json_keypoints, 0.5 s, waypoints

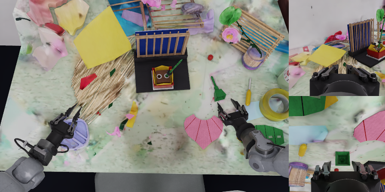R 440 -318 47, 79 12 -60, -16 99 -1, 57. L 453 242 152, 80 -53 -29, -58 -80 -13, 21. Camera 124 37 1326, 28 -3 -96, -11 -99 0
{"right": {"points": [345.0, -332.5, 118.8, 445.9, -355.7, 47.1, 433.4, -279.7, 46.2]}, "left": {"points": [357.5, 305.5, 187.0, 441.3, 225.6, 149.5, 465.0, 258.1, 155.0]}}

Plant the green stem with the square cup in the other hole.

{"right": {"points": [373.9, -326.7, 98.9, 473.1, -348.1, 24.1, 459.5, -271.6, 24.5]}, "left": {"points": [356.0, 309.5, 185.7, 439.5, 229.2, 147.9, 463.9, 263.0, 153.4]}}
